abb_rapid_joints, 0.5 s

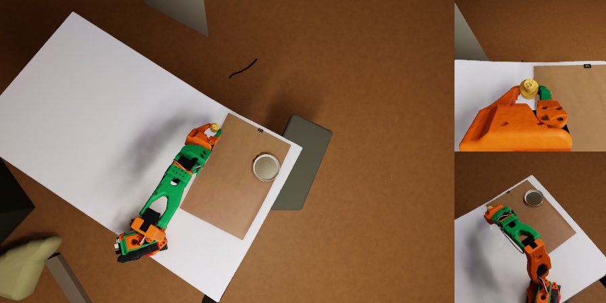R joints -48 15 12 18 -87, 217 232 65, 48 53 -70, 74 -67 0, 23. Camera 224 114 883, 2 7 -100, 97 -23 0
MoveAbsJ [-48.0,14.6,11.9,18.3,-87.4], vmax, fine, tool0;
g_MoveTo 22.7;

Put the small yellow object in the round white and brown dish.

MoveAbsJ [-33.8,20.8,5.5,18.5,-87.0], vmax, fine, tool0;
g_MoveTo 8.8;
